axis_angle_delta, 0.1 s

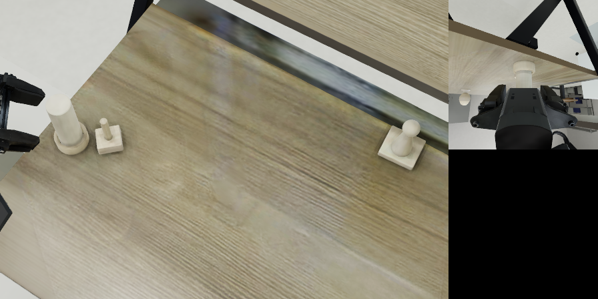R 277 307 60, 44 -70 -56, 85 53 0, 50. Camera 55 -78 748, 39 22 -89, 49 -87 0

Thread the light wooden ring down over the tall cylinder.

position: -0.1 0.0 0.4; rotation: 0.96 0.00 0.29 1.1; gripper: 5.1
